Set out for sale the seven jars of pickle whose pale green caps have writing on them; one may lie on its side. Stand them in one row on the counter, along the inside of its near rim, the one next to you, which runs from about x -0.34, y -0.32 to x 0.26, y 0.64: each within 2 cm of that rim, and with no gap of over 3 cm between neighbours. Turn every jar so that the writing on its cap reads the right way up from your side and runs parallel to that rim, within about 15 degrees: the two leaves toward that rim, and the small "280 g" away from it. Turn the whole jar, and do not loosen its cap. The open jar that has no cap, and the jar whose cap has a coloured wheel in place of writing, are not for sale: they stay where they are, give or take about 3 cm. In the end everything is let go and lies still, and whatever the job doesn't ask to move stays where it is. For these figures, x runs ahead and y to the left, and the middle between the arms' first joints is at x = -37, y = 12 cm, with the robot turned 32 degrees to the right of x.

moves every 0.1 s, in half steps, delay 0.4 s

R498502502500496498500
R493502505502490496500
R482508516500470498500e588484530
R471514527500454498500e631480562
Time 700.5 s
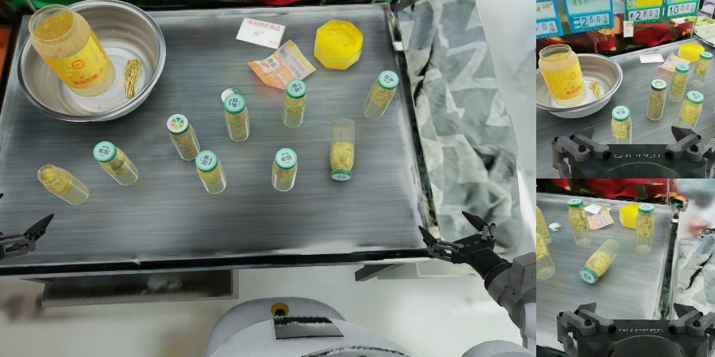C570 R591711302474559577595502531103e593668158 L394670299528558576593502464102e400638156

R471520535500440496500
R464522537498434500500
R472522544498434498500
R472522544498434496500
R472522544493434483500
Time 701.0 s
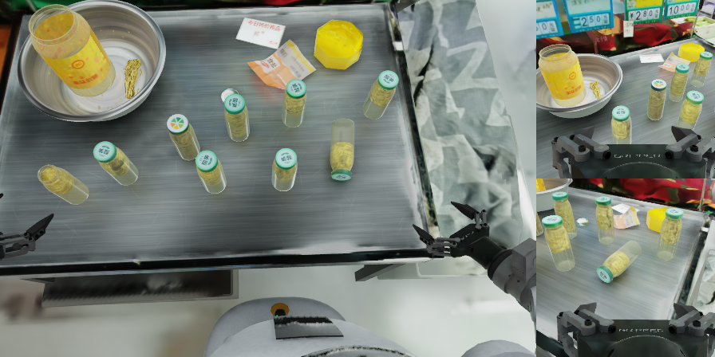C570 R585712306456558568584500554102e609665167 L394670299528558576593502464102e400638156

R472524544489434471500
R472520544488432453500
R476520544490432437500
R465512551499426426500e460538715
R454506564507420420500e450494736
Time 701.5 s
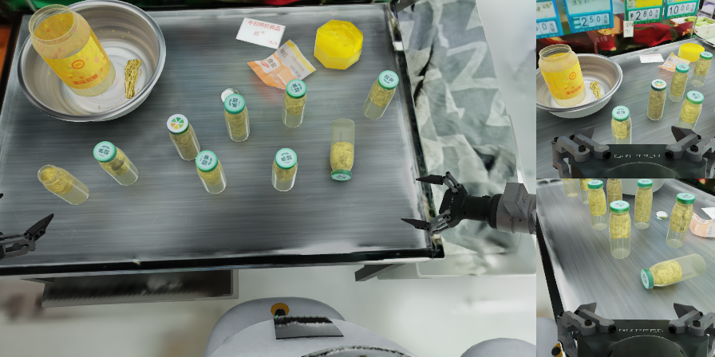C570 R574718315429564529537500593102e639659206 L394670299528558576593502464102e400638156

R449502570518416417500e451436732
R458504568526414414500e442396722
R462508565538414415500e432396691
R464508561546412420500e421406659
R457508550550416434500e427436614
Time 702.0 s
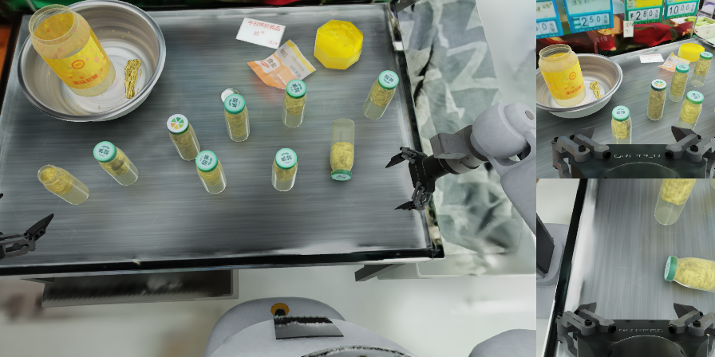C570 R567724323462592494484499599102e639657250 L394670299528558576593502464102e400638156

R456512538549426448500
R455518532552432461500
R453520528555432467500
R460522520552438477500e483502514
R463526513546444484500e496514500
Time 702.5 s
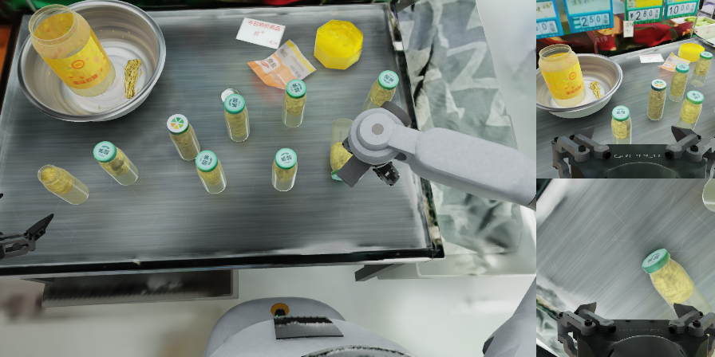C570 R558727340521594527424498565102e624640286 L394670299528558576593502464102e400638156

R481518506529464491500
R497518494512484495500
R502506502506494499500
R502506498e507512491
Re507512491
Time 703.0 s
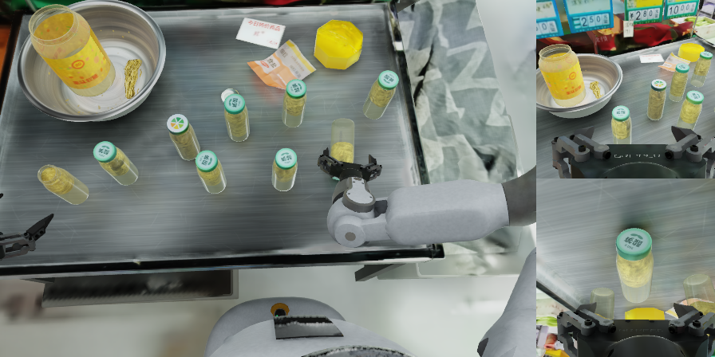C570 R547729349510563577401499514102e618641291 L394670299528558576593502464102e400638156

hold
hold
hold
R500506504500500500492
R499510506500500500492
